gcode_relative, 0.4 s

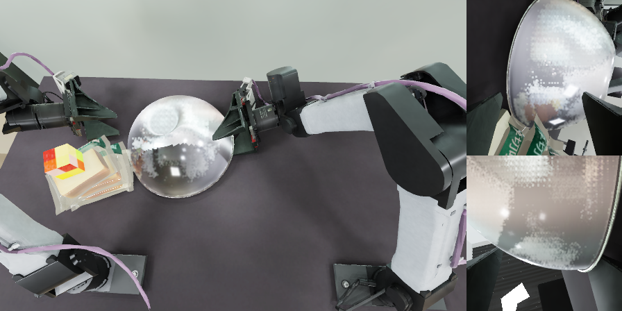R 296 47 66, -22 95 -23, -4 -24 -97, 87. L 345 334 71, 38 -85 -35, 1 -38 93, 87. Camera 55 0 561, 39 4 -92, 4 -100 -2

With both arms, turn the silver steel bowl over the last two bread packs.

T1 G91 G1 X2.7 Y-4.9 Z1.4 A-5.4 B-0.7 C-2.8 S87.0
